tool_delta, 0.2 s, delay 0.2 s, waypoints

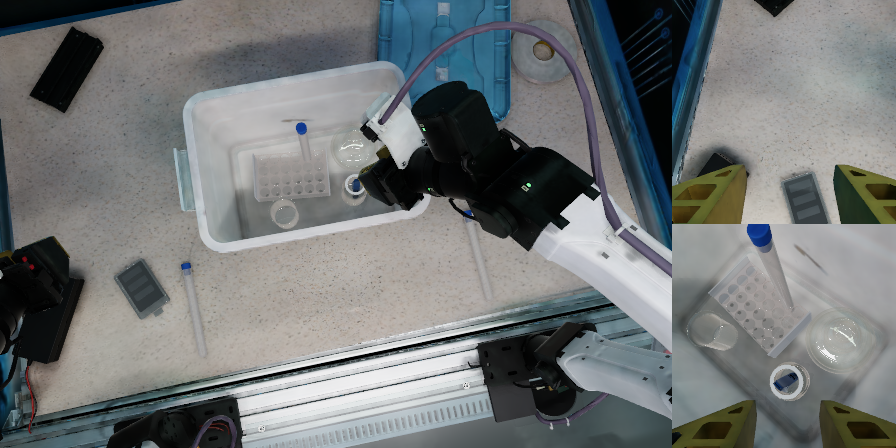R 59 580 172, -55 78 30, 63 15 76, 29. L -376 530 44, -21 75 63, 94 -1 33, 42. Camera 761, 0 99 15, 100 0 0

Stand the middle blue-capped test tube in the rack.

R464523440492477519501 L500500500501500500501
